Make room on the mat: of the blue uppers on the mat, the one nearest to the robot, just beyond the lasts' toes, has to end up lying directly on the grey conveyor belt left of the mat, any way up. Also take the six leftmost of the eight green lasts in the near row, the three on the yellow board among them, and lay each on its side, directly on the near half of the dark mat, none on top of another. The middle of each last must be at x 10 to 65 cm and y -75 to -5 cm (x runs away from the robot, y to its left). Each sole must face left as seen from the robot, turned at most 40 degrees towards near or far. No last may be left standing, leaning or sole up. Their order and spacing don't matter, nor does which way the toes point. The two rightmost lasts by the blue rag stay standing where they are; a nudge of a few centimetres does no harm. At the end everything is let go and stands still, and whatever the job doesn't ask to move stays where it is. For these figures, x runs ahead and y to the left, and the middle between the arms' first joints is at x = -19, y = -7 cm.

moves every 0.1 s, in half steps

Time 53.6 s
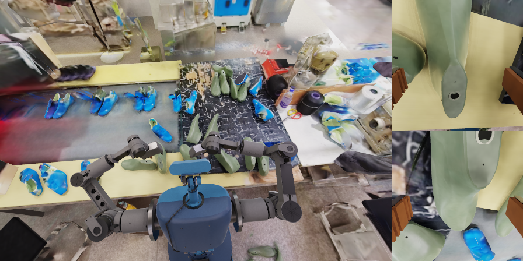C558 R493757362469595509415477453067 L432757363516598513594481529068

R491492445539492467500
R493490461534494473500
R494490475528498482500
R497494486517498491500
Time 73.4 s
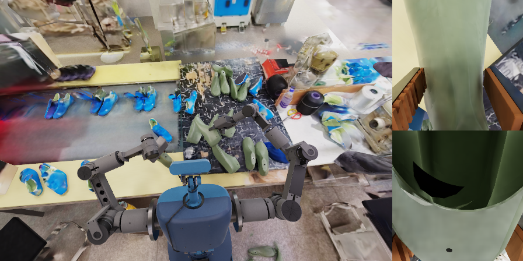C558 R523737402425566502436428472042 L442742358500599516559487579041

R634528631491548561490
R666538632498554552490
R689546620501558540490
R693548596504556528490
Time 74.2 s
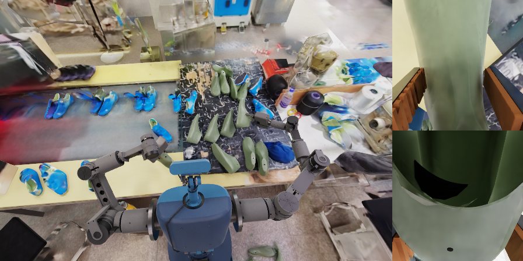C558 R586753438423530557463407500042 L442742358500599516559487579041

hold
hold
hold
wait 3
L510502503500504500490
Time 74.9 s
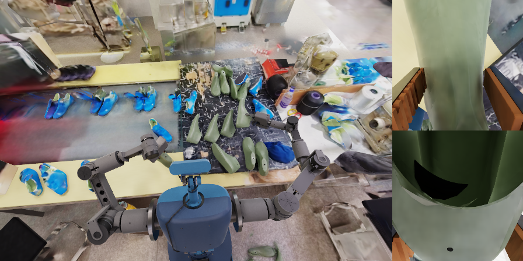C558 R585752438423530557464407500042 L442742358500599516560487579041

L537512511498512502490
L573526518498522502490
L605540517500532502490
L623550512500538502490
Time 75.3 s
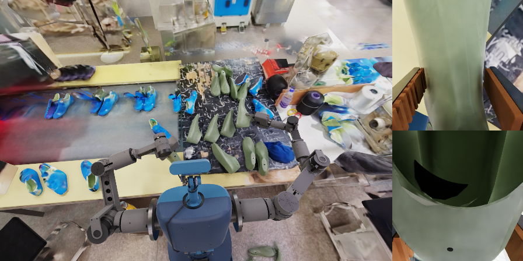C558 R585752438423530557464407500042 L459749362502599516574488566041

L634558501498540500490
L631560489498538500490
L618556480500534500490
L592544476500526500490
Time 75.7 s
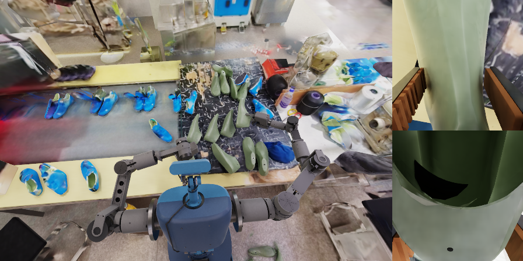C558 R585752438423530557464407500042 L486760360506599514589488544041

L556528481500516500490
L521510492500506500490
hold
hold
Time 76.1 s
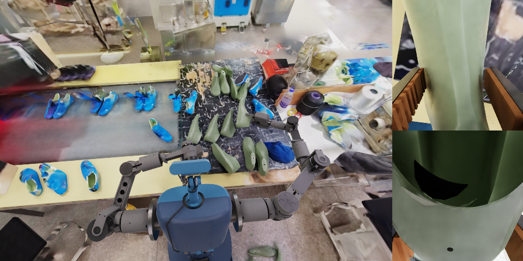C558 R585752438423530557464407500042 L491763358507599513591488540041

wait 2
R500512500 L500504500
R498522500 L500508500
R498526500 L500508500
R500526500 L500506500
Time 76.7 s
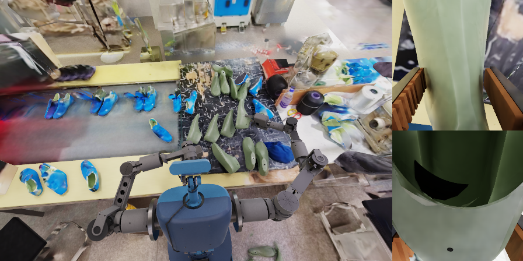C558 R585757437423530557464407500042 L491764358507599513591488539041

R500526500 L500508500
R498526500 L500508502
R498526500 L500508502
R500526500 L500508500
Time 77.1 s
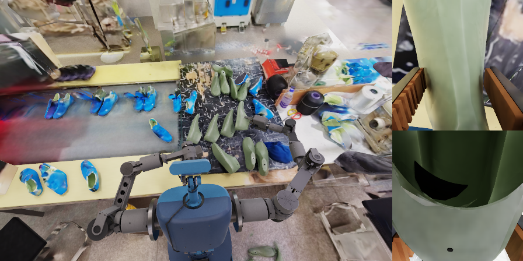C558 R585762438423530557464407500042 L491766358507599513591488539041

R500526500 L500506500
R498528500 L500506500
R498528500 L500508500
R498526500 L500508500
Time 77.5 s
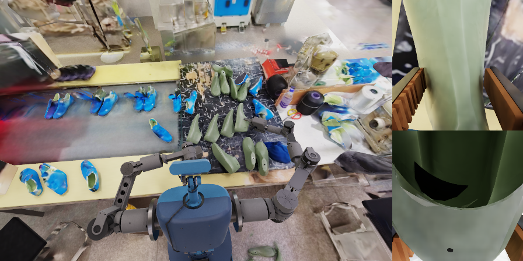C558 R585768438423530557464407500042 L491767358507599513591488539041

R498526500 L500508500
R498526500 L500508500
R500516498502498498526 L500504500500500500528
R500508498504498496526 L500500500500500500528
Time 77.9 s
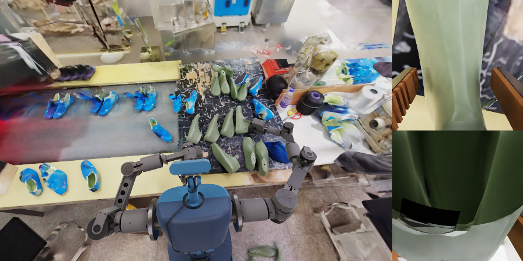C558 R586772438423529557464407499060 L490768358507599514591488539059

R500502500500500500516 L500500500500500500518
hold
hold
hold
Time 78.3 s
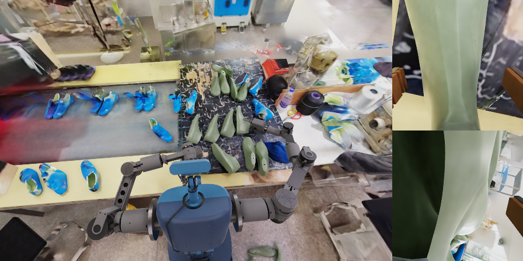C558 R586772438423529557464407499068 L490768358507599514591488539068

R503506506489500487500 L500490498
R507510515480500474500 L498478496
R507506517481500468500 L498474496
R507506515481498468500 L498474498
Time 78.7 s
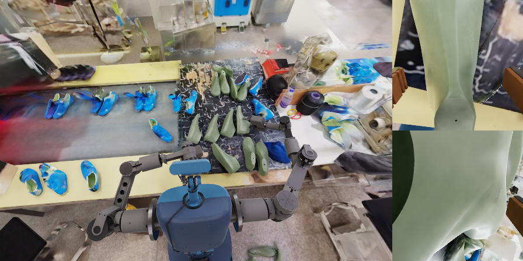C558 R587773440430550551448415512068 L490764358507599514591488539068

R515502509491498483500 L498476498
R516500499 L498476496
R523500494 L498474496
R523500492 L496476498
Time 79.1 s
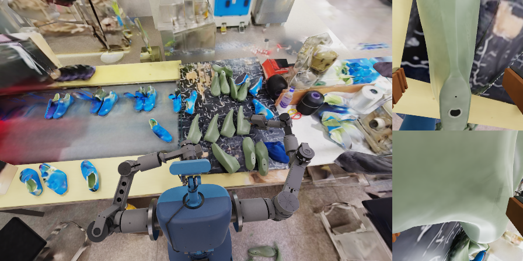C558 R590773440432554550444418513068 L490759357507599514591488539068

R534476483 L457462506501514508500
R543452471 L421446513501528516500
R493444483501494484500 L410442517501530516500
R440444499502486470500 L410442517501528516500
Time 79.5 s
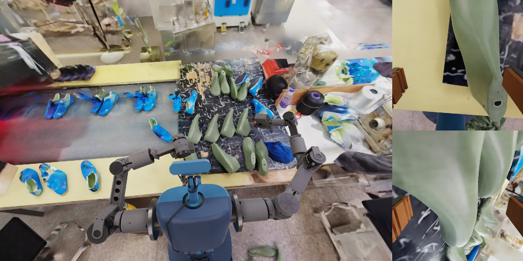C558 R591764436435559547438423512068 L474747360499599514598498520068

R422442502503480466500 L410442519499514508500
R420442501503480466500 L410442519
R454466502501488482500 L449466512
R488492501 L488492503
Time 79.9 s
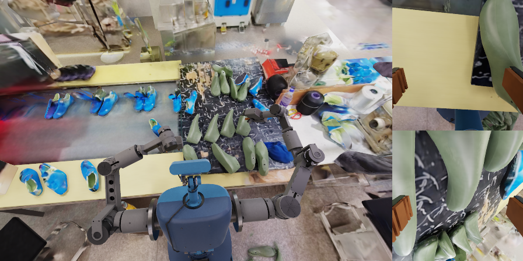C558 R579755437441569541425434503068 L460738363498599514599500517068

hold
hold
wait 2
R484496497500498498500
R437488483496490498500
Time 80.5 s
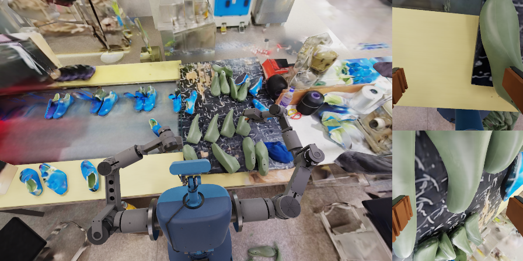C558 R575755436441570540424435503068 L460738363498599514599500517068

R379476462492480495500
R333466438489472489500
R307464410487468483500
R295466379488464475500
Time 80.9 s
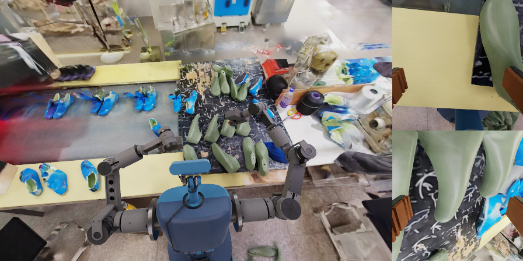C558 R538748420442579521419442493068 L460738363498599514599500517068

R303474353493464467500
R325484335499466460500
R356496327504470454500
R387506332512476453500
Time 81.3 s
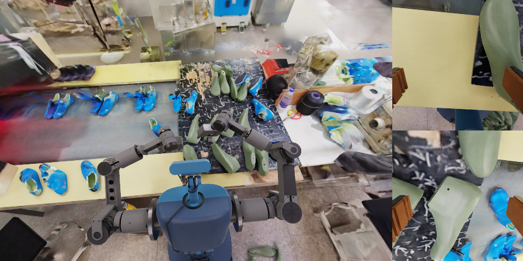C558 R503745384466594509408469474068 L460738363498599514599500517068

R419514345520478455500
R445520363524482458500
R467522387525488464500
R481520412522490472500
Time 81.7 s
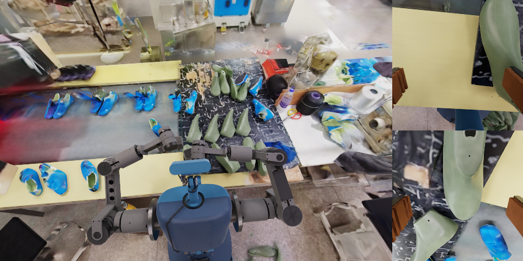C558 R493749356493597523408502462068 L460738363498599514599500517068

R489516437518492479500
R495508465513494489500
R499502488504498496500
hold
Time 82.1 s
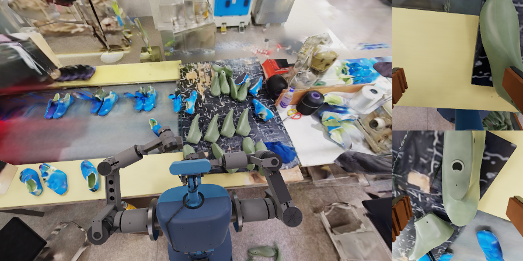C558 R492751350499596529409512459068 L460738363498599514599500517068

hold
hold
hold
R500512504500500500490
R499522508500502500490
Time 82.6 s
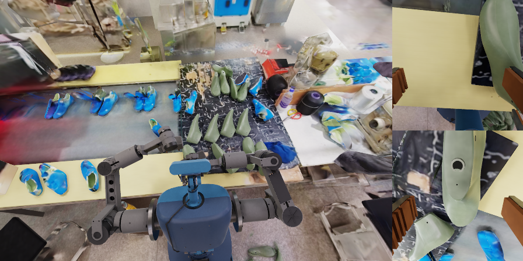C558 R492752351499596529409511460060 L460738363498599514599500517068

R499524508
R499524508500502500500
R499524508
R500524506500502500500
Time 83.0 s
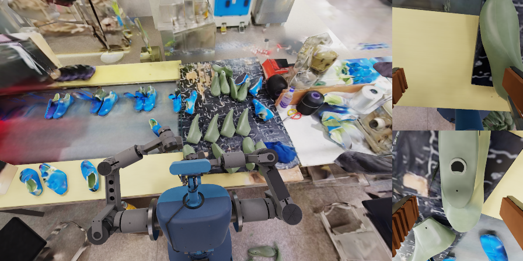C558 R492757352500595530408511462058 L460738363498599514599500517068

R499524508
R497524510
R497522512
R497522512
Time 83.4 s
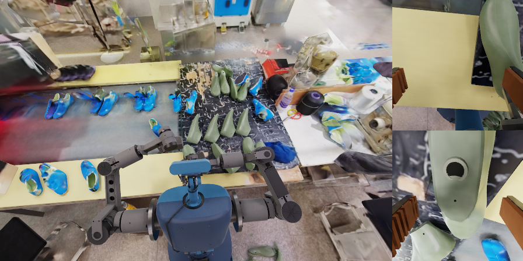C558 R491762354500595530408512462058 L460738363498599514599500517068

R499522512
R499522512
R497522514
R497522514
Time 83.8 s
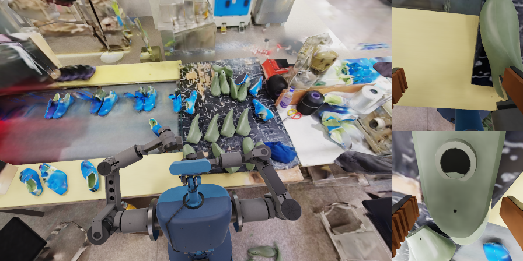C558 R491767357500595530408512462058 L460738363498599514599500517068

R497522512
R497522512
R500514506500502500460
R500504500500502500460
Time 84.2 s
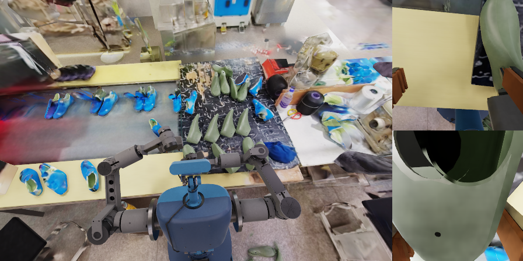C558 R490771359500595530408512462042 L460738363498599514599500517068

R500500500500500500460
R500500500500500500460
R500500500500500500460
R500476500
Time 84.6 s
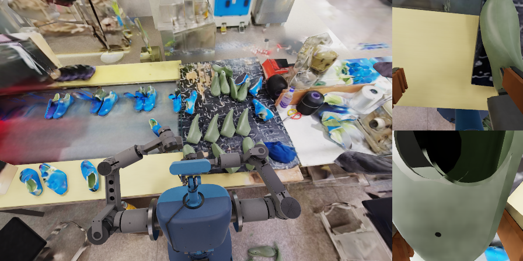C558 R490770359500596529408512462042 L460738363498599514599500517068

R500450500
R480440470499500516490
R461442439493502532490
R479466464496500520490
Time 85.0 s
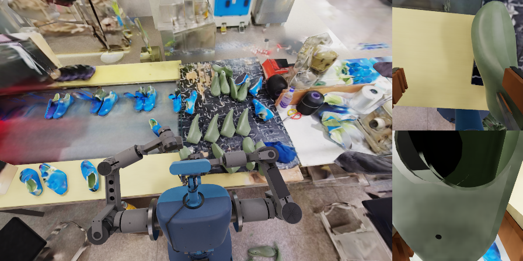C558 R486759351488596526407499463042 L460738363498599514599500517068

R498490498
hold
hold
hold
R496500502498500502490
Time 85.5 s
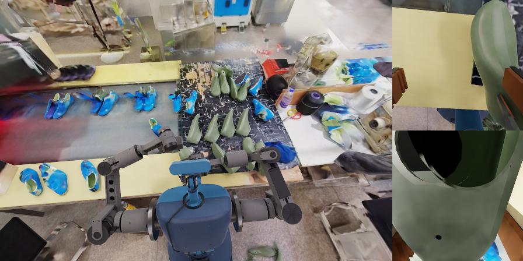C558 R486759351487596526407498463042 L460738363498599514599500517068

R491508507495500510490
R485516513490498521490
R480520518485496531490
R480524522483498539490
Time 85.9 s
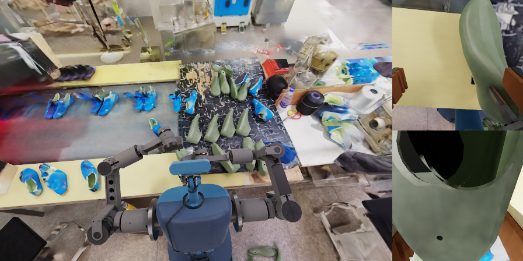C558 R482762353469593518410477462042 L460738363498599514599500517068

R484526523482500543490
R490524521484502547490
R500520520484504549490
R511514517484506549490
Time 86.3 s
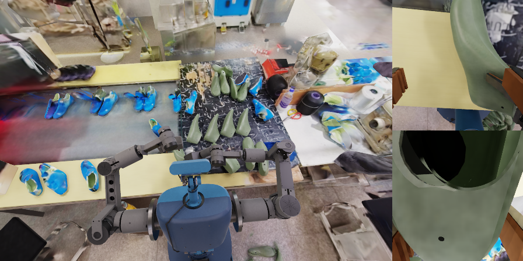C558 R480766358438578508424443468042 L460738363498599514599500517068

R519508512488510547490
R528504506490512543490
R534500503493510538490
R534496501493510534490
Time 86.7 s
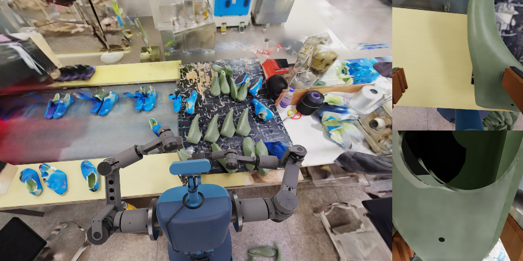C558 R485766359417555509444420477042 L460738363498599514599500517068

R532494499496510528490
R526494498499508518490
R516496499499506510490
R506498500
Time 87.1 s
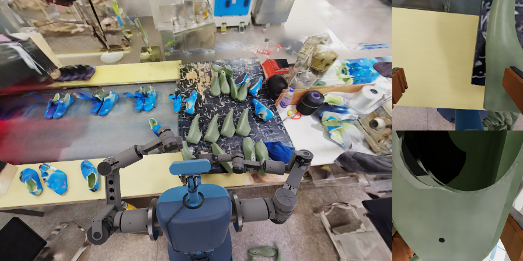C558 R490766359412545513453414481042 L460738363498599514599500517068

hold
hold
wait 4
R498512500
R498522500498498500490
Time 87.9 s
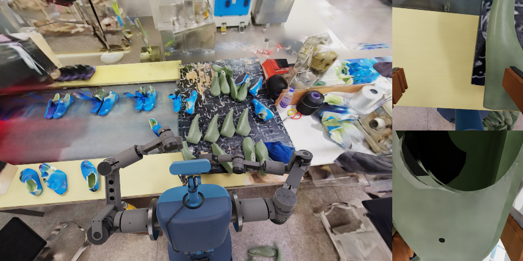C558 R490767359412545513453414481042 L460738363498599514599500517068

R500526500
R498524498
R498514498500500500526
R500502500500500500526
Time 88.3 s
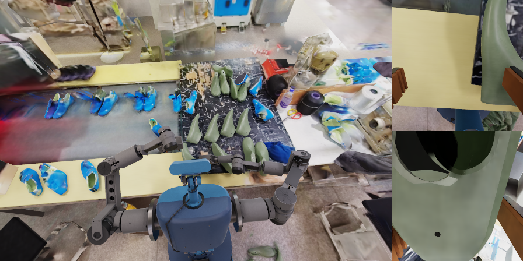C558 R490771359412545513453413482060 L460738363498599514599500517068

R500500500500500500516
hold
hold
hold
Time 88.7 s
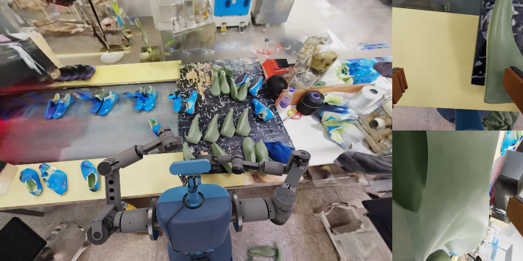C558 R490771359412545513453413481068 L460738363498599514599500517068

R504508498499500490500
R506514499498500478500
R506514499498498474500
R506514499498498474500
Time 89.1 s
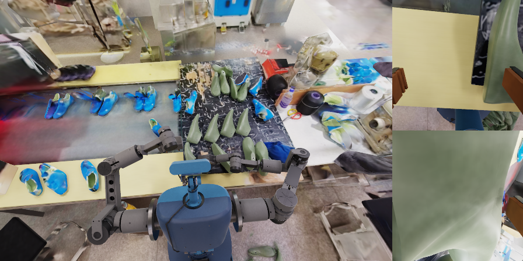C558 R491773358420558511441421483068 L460738363498599514599500517068

R514506499497500486500
R522500496
R526502498
R526500498
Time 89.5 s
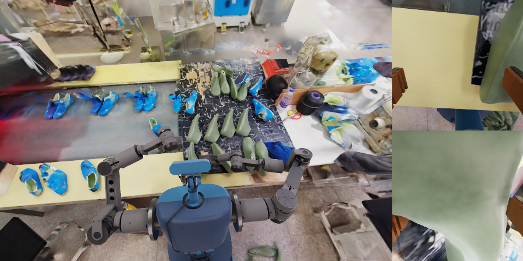C558 R495774357422562510438424484068 L460738363498599514599500517068

R541474495
R553450494
R532424501
R508404505
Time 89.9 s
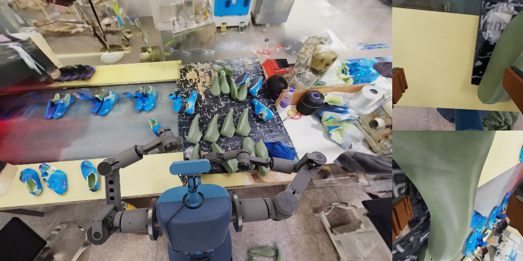C558 R503761357422561510438423484068 L460738363498599514599500517068

R500442502
R500486500
hold
hold
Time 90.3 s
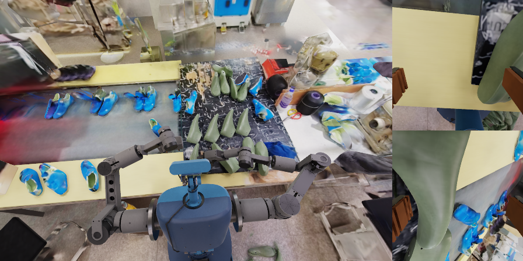C558 R502756357422561511438423483068 L460738363498599514599500517068

hold
hold
hold
hold
